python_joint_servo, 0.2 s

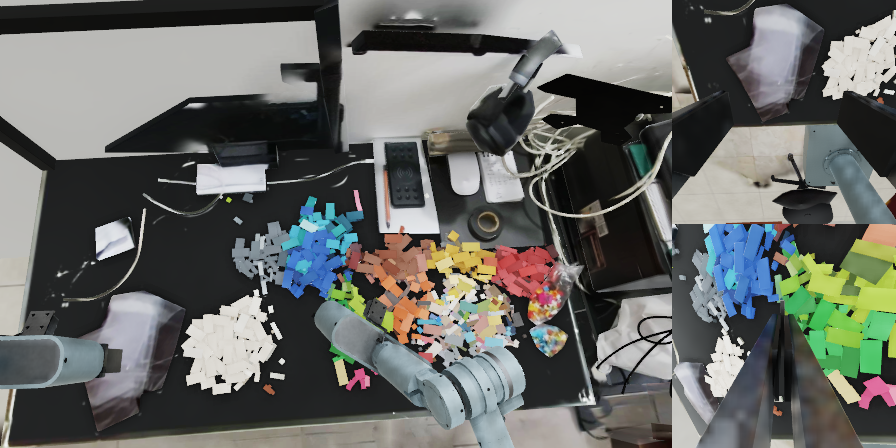R joints 156 -113 -101 -68 -5 73 51, 510 53 69, 37 30 -88, -47 -76 -46, 2. L joints -150 -88 104 -113 -8 131 -17, 457 404 192, 2 -1 -100, -1 -100 1, 88. Camera 432 72 810, 31 -3 -95, -5 -100 1
right.servo_j([2.725, -1.981, -1.756, -1.193, -0.095, 1.267, 0.889])
right.gripper.move(0.002)
left.servo_j([-2.612, -1.535, 1.807, -1.981, -0.147, 2.278, -0.296])
left.gripper.move(0.088)

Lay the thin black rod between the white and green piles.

right.servo_j([2.777, -2.009, -1.823, -0.996, -0.098, 1.129, 0.998])
right.gripper.move(0.000)
left.gripper.move(0.087)
